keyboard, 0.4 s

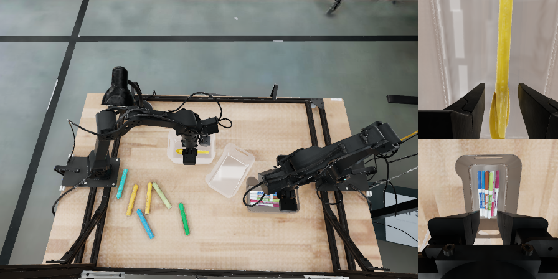R 248 856 225, 0 100 0, -5 0 -100, 24. L -72 991 424, -1 100 0, -1 0 -100, 26. Camera 1023, 0 90 43, 100 -1 0

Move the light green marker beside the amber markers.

L> a4 r42 s5 e1
